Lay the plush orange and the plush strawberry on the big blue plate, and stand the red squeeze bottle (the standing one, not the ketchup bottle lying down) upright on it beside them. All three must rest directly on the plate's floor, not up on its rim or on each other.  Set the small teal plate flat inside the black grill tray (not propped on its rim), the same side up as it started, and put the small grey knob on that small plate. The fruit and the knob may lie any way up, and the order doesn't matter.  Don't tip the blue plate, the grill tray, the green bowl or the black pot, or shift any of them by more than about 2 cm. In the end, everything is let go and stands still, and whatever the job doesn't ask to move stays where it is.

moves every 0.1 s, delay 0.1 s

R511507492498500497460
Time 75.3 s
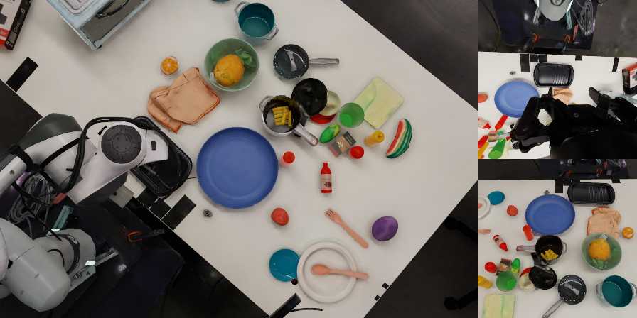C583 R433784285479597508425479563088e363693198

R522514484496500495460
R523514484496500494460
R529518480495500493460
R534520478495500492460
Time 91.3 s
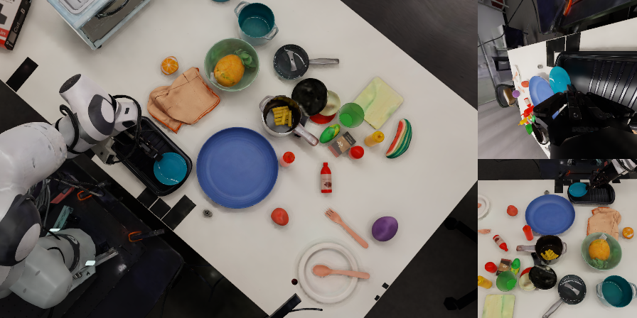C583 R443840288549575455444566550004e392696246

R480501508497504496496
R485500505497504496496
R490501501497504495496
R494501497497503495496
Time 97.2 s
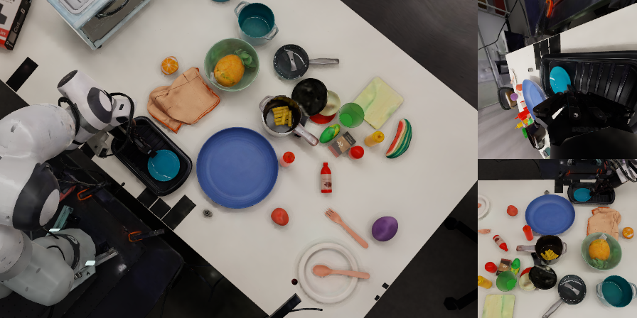C583 R437851292550572452448569551004e396702258

R499498499499500500511
R499497499
R503488500502500503500
R507478501505500506500
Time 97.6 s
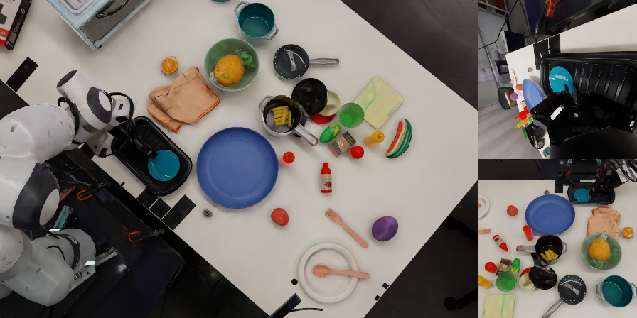C583 R437851292550572452448569550017e396702258

R519474495507499508500
R528474487508500508500
R534476479508500508500
R526483480506500507500
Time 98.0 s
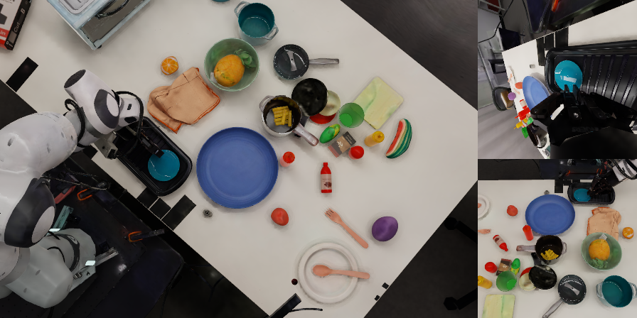C583 R444846291546577455444564553017e396699252

R526486480506499507500
R528488481506498507500
R532488479507498507500
R527489483506499505500
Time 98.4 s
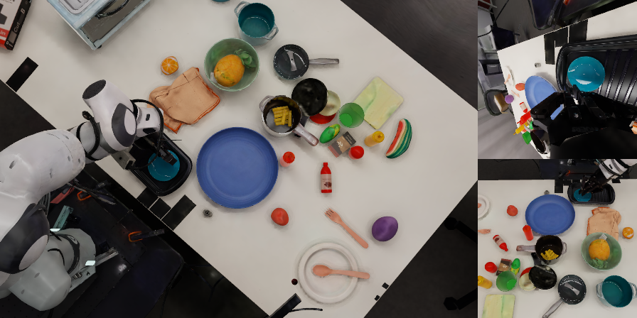C583 R454842285541582459441558556017e396696244

R529489483506499505500
R530488483507498506500
R535488482508498507500
R528489484507498506500
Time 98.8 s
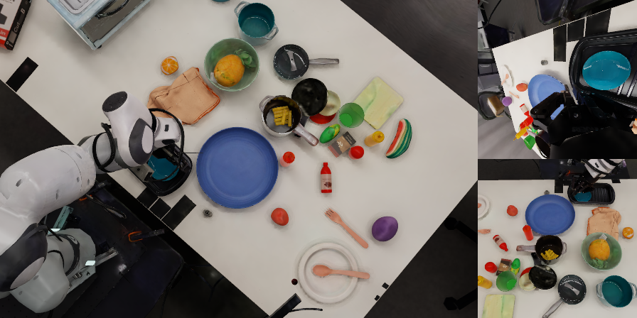C583 R465840280537585463438552558017e397695239

R528489484507499506500
R529489485507499506500
R534488485508499507500
R530489489507499505500
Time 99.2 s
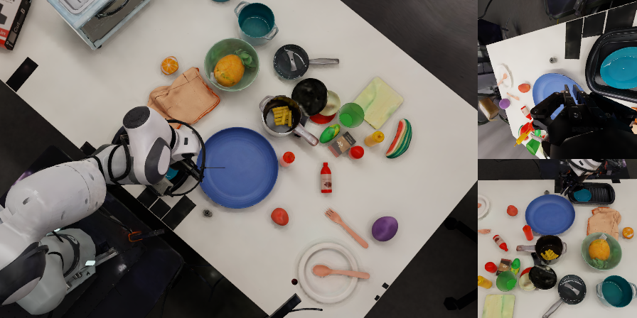C583 R474837273532589467434545560017e398694235

R534488489507499505500
R535489489507499505500
R540488487508499506500
R535490490507499505500
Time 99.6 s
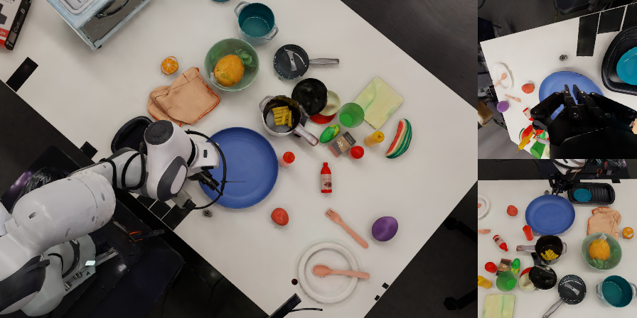C583 R484834268526592472432538562017e400694232

R537491489507499505500
R539493489507499505500
R544494488508499506500
R539496491506499505500
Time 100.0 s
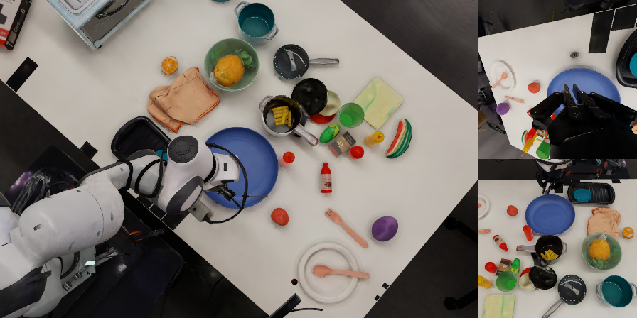C583 R493831262521595478430530564017e402694231

R541496490506499504500
R542496489506499505500
R546494487507499506500
R540495488505499505500
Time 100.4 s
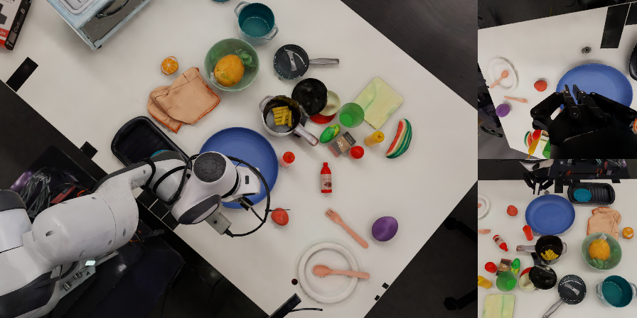C583 R504829257516597484428523566017e406696230

R541495487504499505500
R542495488504499505500
R546494487505499506500
R540495490504499505500
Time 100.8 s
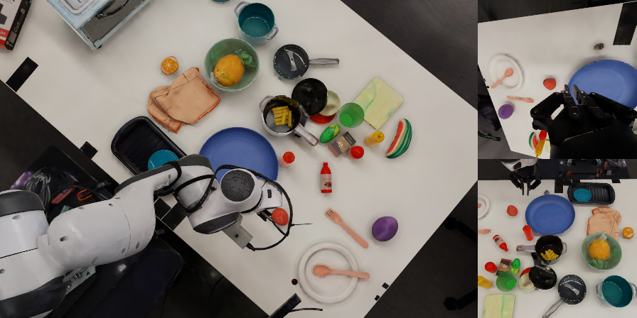C583 R513827252512599488427517566017e411698230

R540500491505499506500
R538504493506499506500
R537506494507499506500
R535506494506499506500
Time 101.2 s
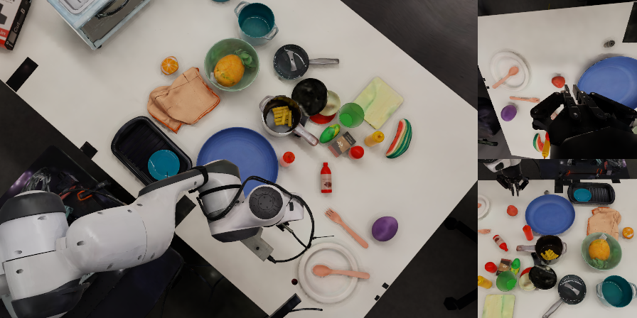C583 R524826246506600493426510566017e419702230

R529505497505499505500
R522507501504499503500
R516509505503499502500
R512510506503499502500
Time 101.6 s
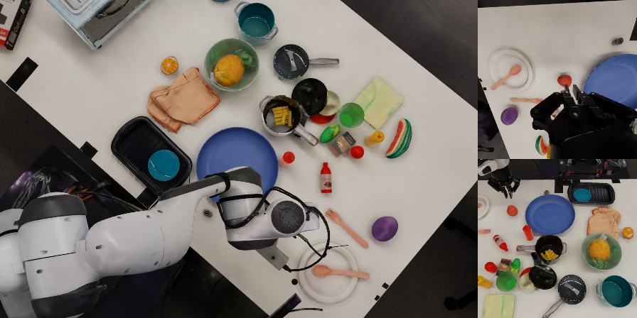C583 R530828243502600496425504566017e425706229

R510510506503499502500
R509509505503500502500
R509508504503500502500
R509508504503500502500
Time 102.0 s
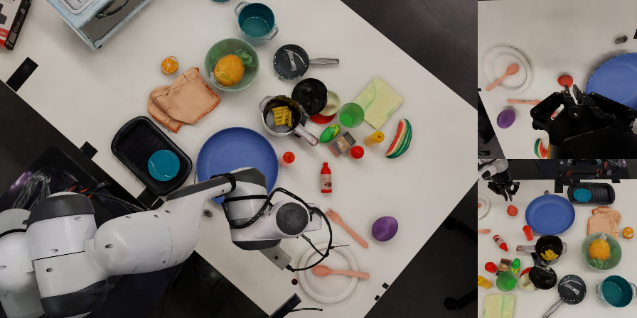C583 R531831243501600498425502566017e428708229

R509505505
R508503505
R507500506
R506499506
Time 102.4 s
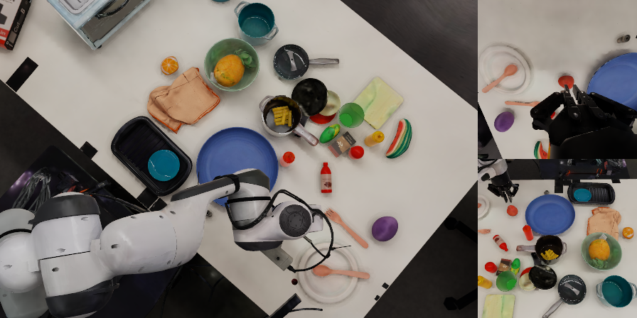C583 R532833243500600498425501566017e430709229

R506498505
R506498505
R505499504
R504500502
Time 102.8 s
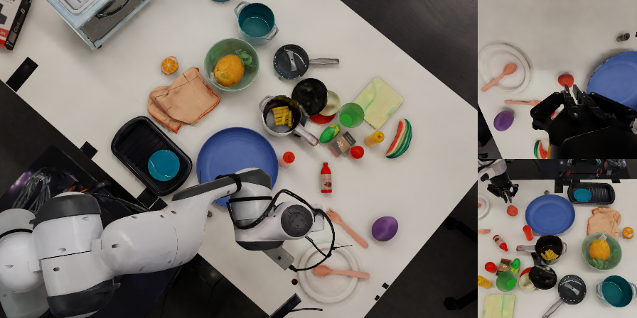C583 R533833244499600500425500566017e430709229

R502501501
hold
hold
hold
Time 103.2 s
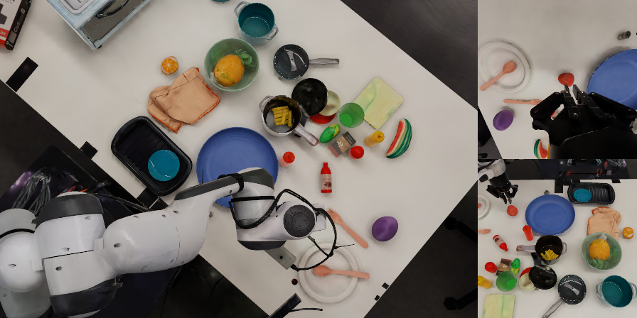C583 R534833244499600500425499566017e431710230

hold
hold
R500500500500500499540
R500501500500500499540
R501513500500500499540
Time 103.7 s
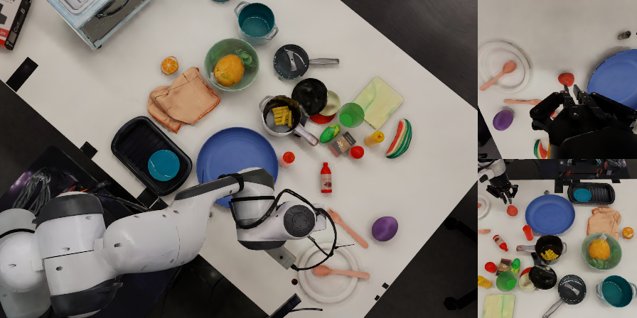C583 R534833244499600500425499566024e431710230

R502524500500500499540
R503533500500500499540
R504535500500500499537
R504532500500500498529
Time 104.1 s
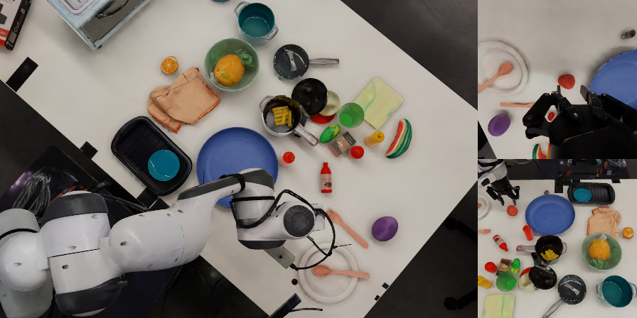C583 R533838244498600500425498566057e433712230

R505526501500500498521
R506517502500500498512
R506513502
R506511502
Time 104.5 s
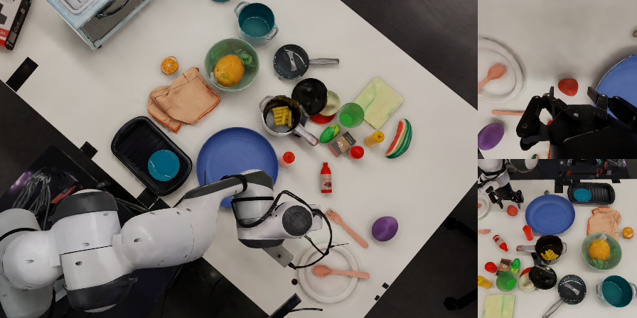C583 R533846244497600500425498566082e436716231

R505511502
R505511502
R505512502
R505511503
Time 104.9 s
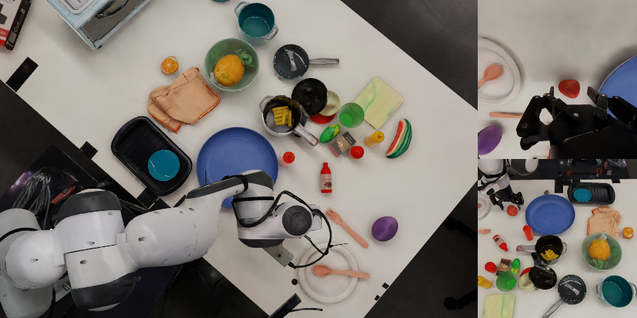C583 R533849244497600500425498566082e437717231

R505508503
R505505503
R505503503
R504502503
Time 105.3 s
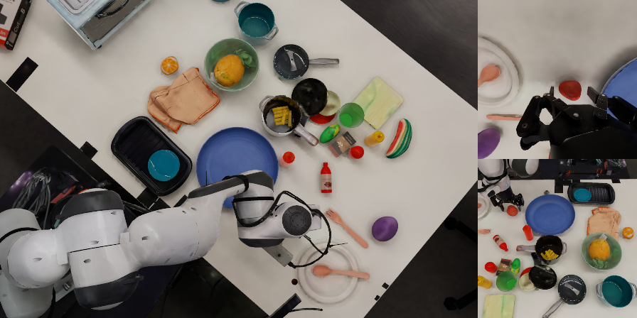C583 R533851244498600500425499566082e438718231

R503502502
R501502501
hold
hold
